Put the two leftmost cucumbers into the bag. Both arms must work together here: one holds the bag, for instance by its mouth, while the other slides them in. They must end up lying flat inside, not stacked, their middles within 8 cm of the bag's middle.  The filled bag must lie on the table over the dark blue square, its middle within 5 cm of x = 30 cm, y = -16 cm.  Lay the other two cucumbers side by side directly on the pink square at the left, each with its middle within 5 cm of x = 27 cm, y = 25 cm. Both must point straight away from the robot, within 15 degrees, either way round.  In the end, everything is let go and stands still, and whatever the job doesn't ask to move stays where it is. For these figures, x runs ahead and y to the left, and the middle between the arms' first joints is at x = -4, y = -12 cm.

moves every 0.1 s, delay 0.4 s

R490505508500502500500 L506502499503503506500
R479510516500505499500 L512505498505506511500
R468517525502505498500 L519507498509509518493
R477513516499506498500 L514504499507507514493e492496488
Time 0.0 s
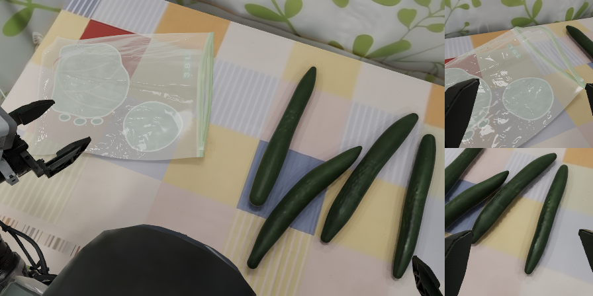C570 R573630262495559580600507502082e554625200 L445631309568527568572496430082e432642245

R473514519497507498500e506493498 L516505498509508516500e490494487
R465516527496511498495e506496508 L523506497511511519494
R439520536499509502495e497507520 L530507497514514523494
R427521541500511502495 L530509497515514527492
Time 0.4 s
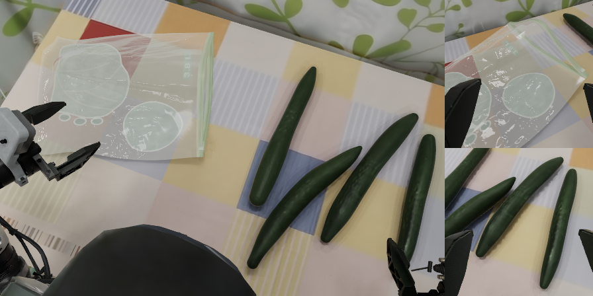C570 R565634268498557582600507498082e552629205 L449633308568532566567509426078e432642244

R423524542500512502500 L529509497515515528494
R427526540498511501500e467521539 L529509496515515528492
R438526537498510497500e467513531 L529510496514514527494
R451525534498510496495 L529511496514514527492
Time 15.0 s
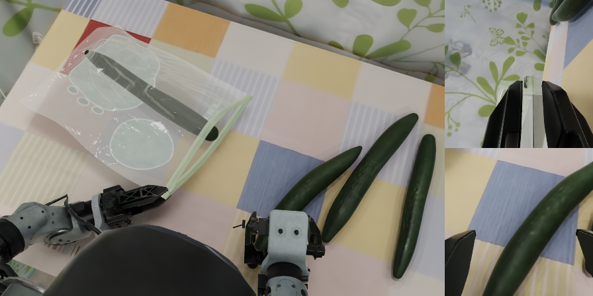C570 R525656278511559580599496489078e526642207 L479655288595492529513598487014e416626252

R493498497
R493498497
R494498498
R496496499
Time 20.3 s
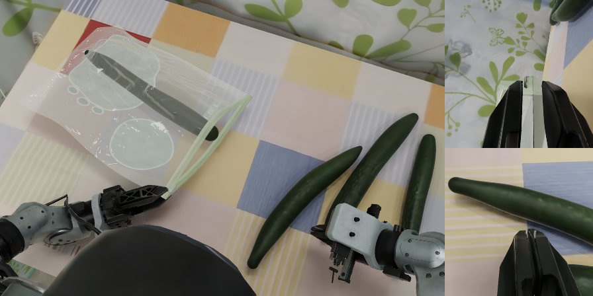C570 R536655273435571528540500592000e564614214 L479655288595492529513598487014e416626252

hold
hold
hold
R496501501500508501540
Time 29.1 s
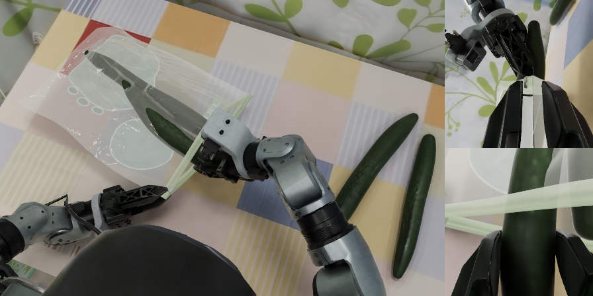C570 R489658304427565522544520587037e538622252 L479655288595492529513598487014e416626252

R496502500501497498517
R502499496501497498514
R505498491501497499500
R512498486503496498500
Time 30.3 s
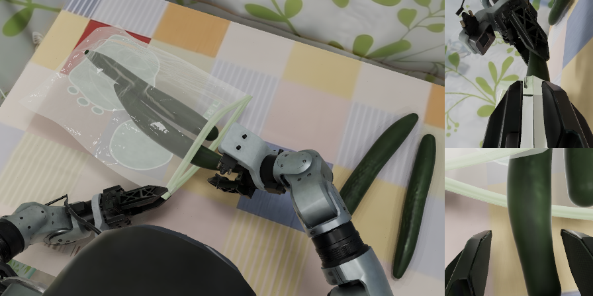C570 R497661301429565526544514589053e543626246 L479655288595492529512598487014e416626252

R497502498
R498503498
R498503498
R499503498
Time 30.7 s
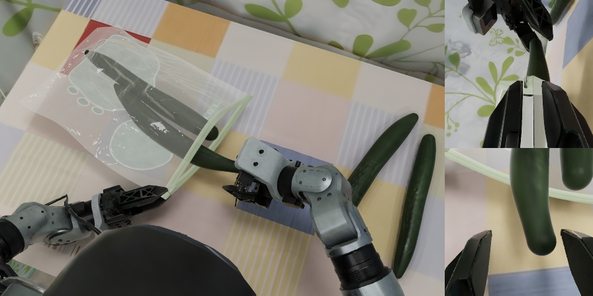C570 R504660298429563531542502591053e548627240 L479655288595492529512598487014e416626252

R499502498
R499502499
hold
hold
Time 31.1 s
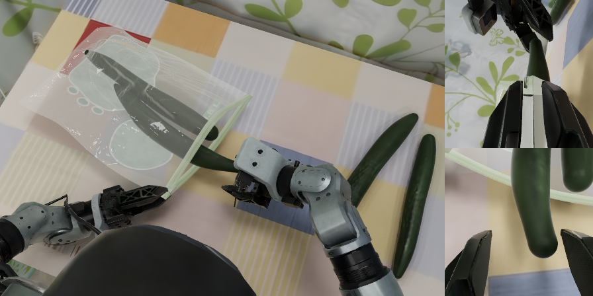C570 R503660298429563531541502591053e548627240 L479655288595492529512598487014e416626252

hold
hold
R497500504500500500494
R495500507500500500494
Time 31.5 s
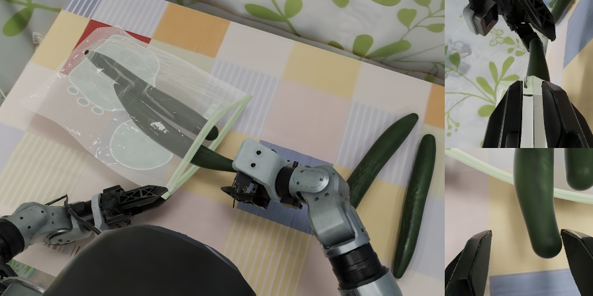C570 R503661298429564530541502591053e548627240 L479655288595492529512598487014e416626252

R493501509500501499488
R494502510500501499490
R497502507500501499460
R500502503500501500461
R492500505500499500476
R483500509500498500477
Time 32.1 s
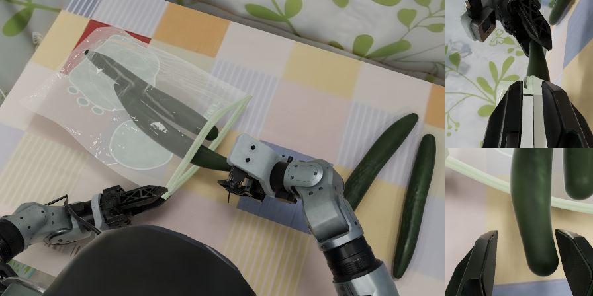C570 R500660300429564530540503591041e546627242 L479655288595492529512598487014e416626252

R473501514500497500477
R468501516500496500490
R468501515500496500490
R471502514499496500490
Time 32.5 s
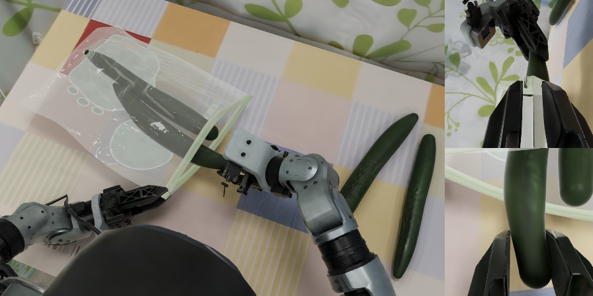C570 R499660302429564530541502591024e544626245 L479655288595492529512598487014e416626252

R478502511
R484503508
R491502503500499500524
R495500501501499500524
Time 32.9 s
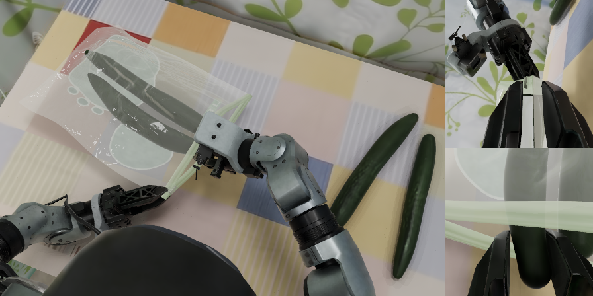C570 R488660309428564528537501593024e536624252 L479655288595491529513598487014e416626252

R504496495501499500520
R514493490
R523491484500503500500 L512500497
R527490481500506501500 L522500496500499500490
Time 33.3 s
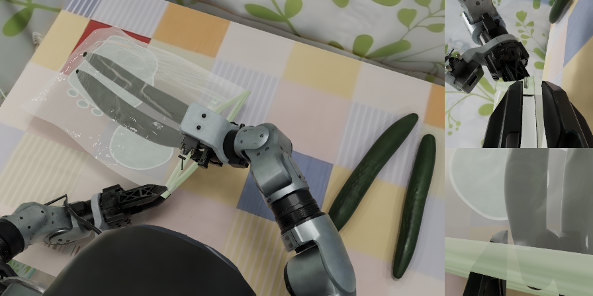C570 R483661311428564526536502593036e531622255 L478655289595492530512598488014e416626252

R530488481500514501505 L535499495
R533488483500520501505 L542499495500497500490
R536490484499528501505 L549500493500497501490
R538492486500534501500 L551500493500497501490
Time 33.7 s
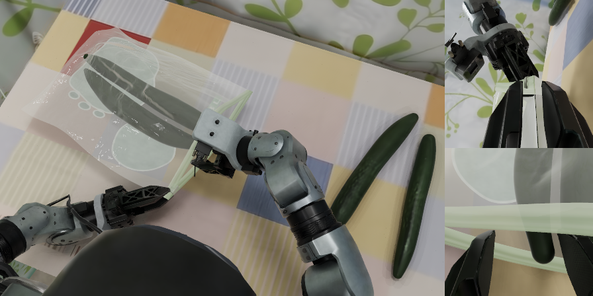C570 R490660308430566528539501592047e537624251 L481655288595492529512598487014e417627251

R541493486500538500500e493524467 L551501491
R542493486500538500500 L552502489501499502490
R540492485500537500506 L548501488
R535492484500535502506 L543501488
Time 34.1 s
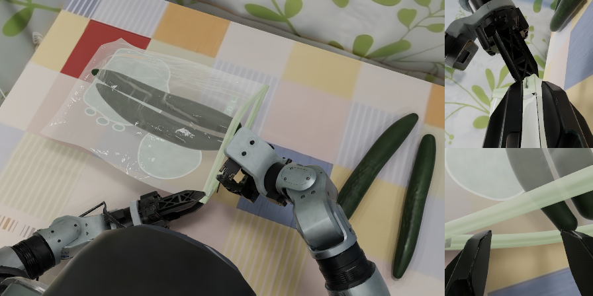C570 R504658301441566545563503578053e545629240 L496655287594491534514598487014e422634249

R532494483500534502507 L534502488501502502490
R533497483503534502505 L526504489500502502490
R520496489500522501500 L517504489500503502490
R525496489498524500500e511497495 L510502491500504501519
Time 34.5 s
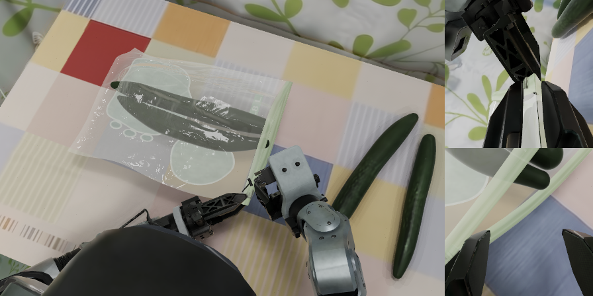C570 R523658297474569568594500535056e541637229 L512654286592491538515598488013e432642247

R534497487496530499500e511497499 L506500493501503500520
R532498480496534504506e498501498 L504504494501502505517
R534497479498536504506 L503510496502501510500
R531501482498531502500 L503516496503501516506
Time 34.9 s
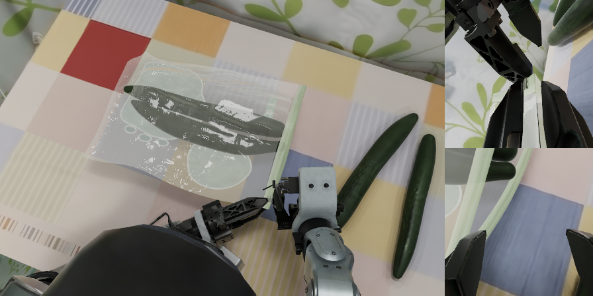C570 R533657292500567575600501499062e532641225 L519656284592493538513598488015e437644246

R529503484497526500500 L503520497503501519505
R517503490498514500500 L501519494503501519506
R506502495499506500500e508500493 L499517492503500517500
R500502498e513499491 L497511485502500512500
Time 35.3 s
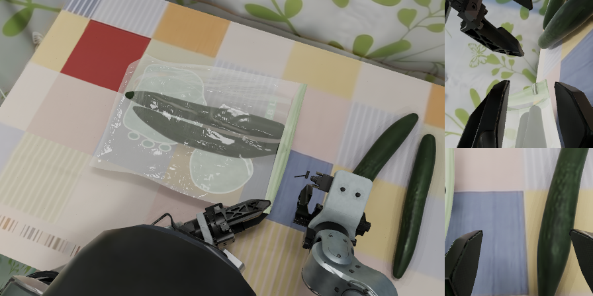C570 R546656287529569567591502459067e532641225 L520658283593500536505599488035e437644247

R494503500 L496506480502501507500
R491503501499497502500 L496504478501501504500
R494503499 L496503479
R496502499e510499494 L499501486
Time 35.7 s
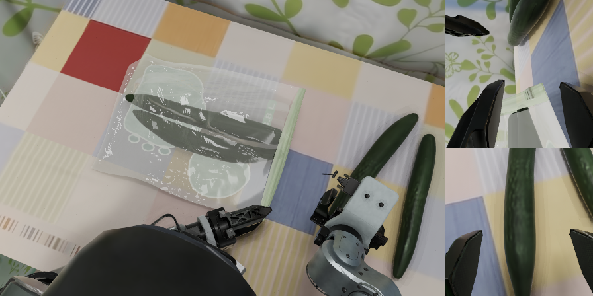C570 R554656284542569559581500442067e529642226 L519665281592519535483598490042e436644246

R498501500e510499494 L501500492
R497501500 L501500495
R498501500 L501501496
R502500499 L501502496
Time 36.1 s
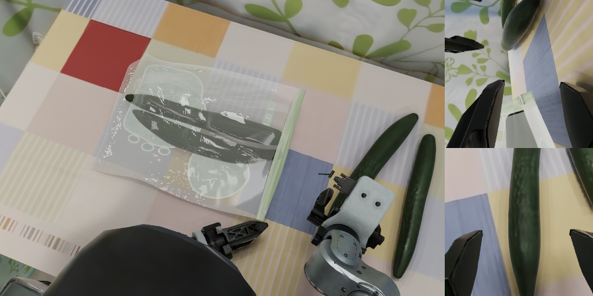C570 R552656284540570559582501443067e531642225 L518666276591523535479597490042e434643242

R502500499 L501502497
L500502498
L500502499
L500501499
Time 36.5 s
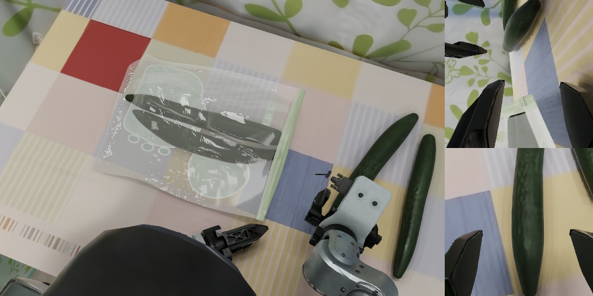C570 R551656284539570559583501444067e533641223 L518666274591523535479597491042e434643241

hold
hold
hold
hold
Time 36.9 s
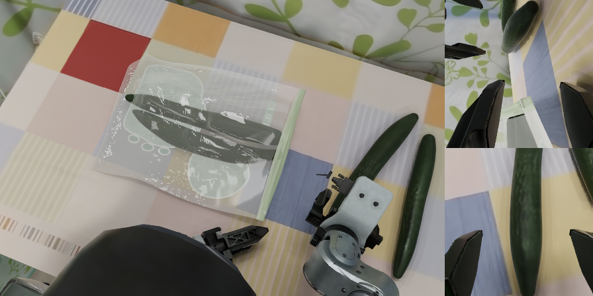C570 R552656284539570559583501444067e534641223 L518666274591523535478597491042e434643241

R505508507 L496491502493499501500
R510516514500501500500 L492482504486499501500
R516524519500503499496 L488466507478498499509
R517527522501503499500 L485459508473498499509
R516526521501502498488 L483454508469497499511
R515524519501502498490 L482453510467497500507
R511518514501501499490 L480457512466497502507
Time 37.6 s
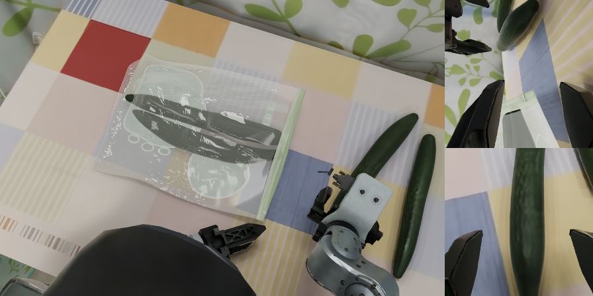C570 R553660287539571559583501444067e536641223 L516664274590530533475595481044e432642241

R509514510501501499494 L477461514467497504500
R506506506501500499460 L475469516467497507500
R504500505501500498460 L473474518467498509500e516495547
R502496504501500499463 L471479520466498511500
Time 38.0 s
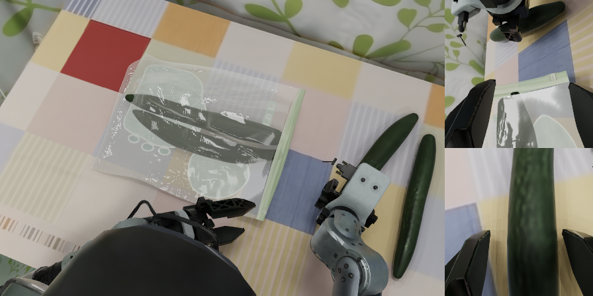C570 R558670293540571558582501442054e538639224 L510649278588542523475581447057e430640245

R502496504501500499463 L470481521465497512500
R501484503502499499463 L471483521466497512505
R500472503502498499490 L473482521468497511505e484454537
R494453502503492499490 L477484517472497509500
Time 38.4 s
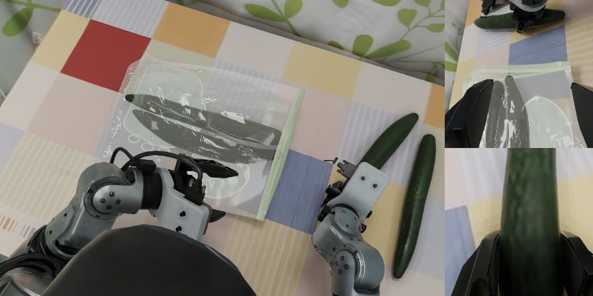C570 R559674294540571557581501442037e539639225 L502638284583556507470554421060e434639259

R491440503504487499490 L483484514475498506500
R483437501503478500490 L491490507484499502500
R477438498502472500490 L496493504493499500500
R473449496502467500490 L500495501e493490500
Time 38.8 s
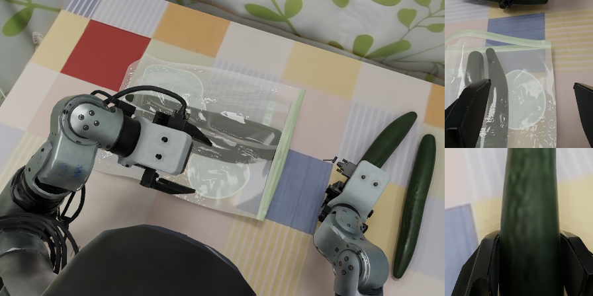C570 R558670294539572557583499444037e540638226 L492632292572568486467517407064e433628274

R470460495503465501490 L500494503e492487500
R468477495501464502490 L500493503
R467485497501463503490 L502493503501500497500
R470490498502464502490 L500495503
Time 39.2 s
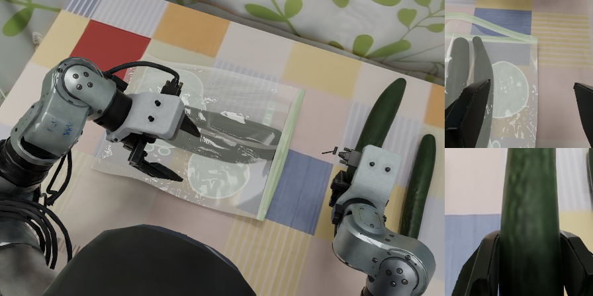C570 R553650294524571566595499467037e545634231 L489630294569568475467498405064e430619278

R477492499503467500490 L500496503e492488499
R478490500505467500490e523466483 L500497502e491485499
R477491500505466500490e519466487
R473491501505465502490 L501501498
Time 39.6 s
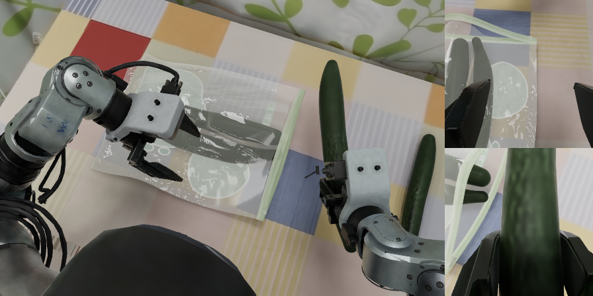C570 R542643291489572568599502513037e556624229 L489629294570567475467498406064e428617278

R473489502505464502490
R478490501505466501490
R479491500504466500490 Le494488499
R480492499504467500490 Le494488499
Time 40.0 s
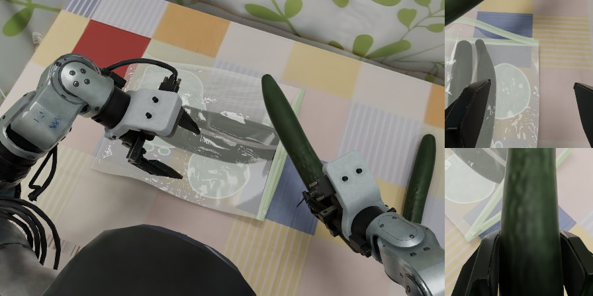C570 R534643287462573557585504552037e564614224 L489628295570567475467499406064e427614278

R482492500504468500490
R485493500504473500490
R488493501504477500490
R495493503504487500490
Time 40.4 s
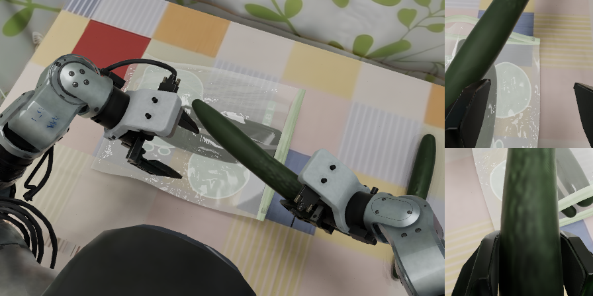C570 R524641286439570536555506583037e565609227 L489629295570567476468500405064e426613278

R500492505504495500490
R503492506504500500490
R502491507504500500490
R502491507504500500490
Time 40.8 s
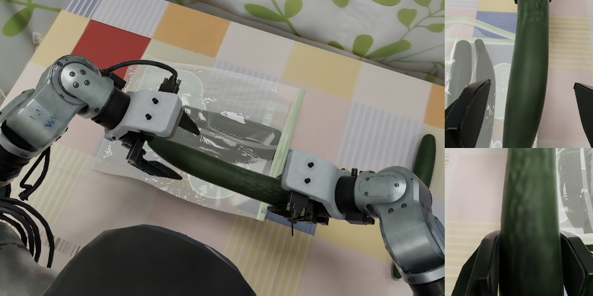C570 R518641284430570515525505597037e563609233 L489629294570567475467499406064e425612277

R502491507504501501490
R501492506504501501490
R500494504
R500497502
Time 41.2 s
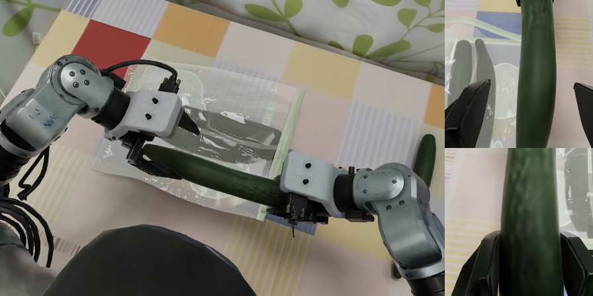C570 R518642284430570512522505597037e563609234 L489629294570567475467500405064e425611277

R500498501
hold
hold
hold
